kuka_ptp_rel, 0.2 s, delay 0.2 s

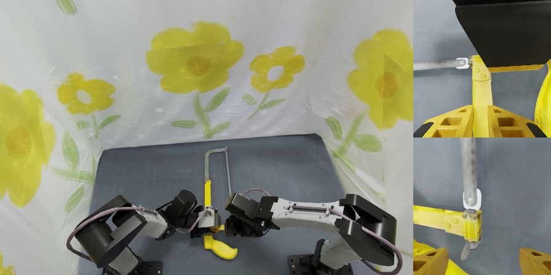R joints 61 88 43 -31 -7 62, 117 -52 34, 0 27 -96, 0 -96 -27, 57. L joints -45 93 18 30 38 32, 142 24 31, -4 -83 -56, -100 6 -2, 10. Camera -107 47 950, 57 0 -82, -4 -100 -2

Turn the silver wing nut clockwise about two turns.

R: PTP_REL {A1 0.07, A2 -0.03, A3 0.04, A4 -0.10, A5 0.01, A6 0.04}
R: GRIP(57.2)
